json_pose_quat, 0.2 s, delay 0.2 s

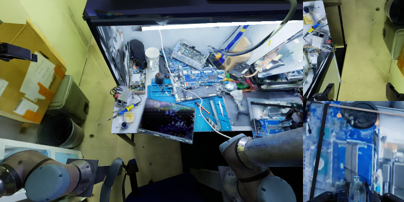R 301 -689 35, 5 -3 -100, 100 5 5, 27. L 366 448 433, 49 -2 -87, 2 100 -1, 88. Camera 81 14 748, 42 4 -90, 5 -100 -2
{"right": {"position": [0.301, -0.689, 0.035], "rotation": [0.028, 0.689, 0.724, 0.006], "gripper": 0.027}, "left": {"position": [0.366, 0.448, 0.433], "rotation": [0.253, 0.010, 0.967, -0.005], "gripper": 0.088}}

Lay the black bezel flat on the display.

{"right": {"position": [0.307, -0.690, 0.056], "rotation": [0.029, 0.690, 0.724, 0.005]}}
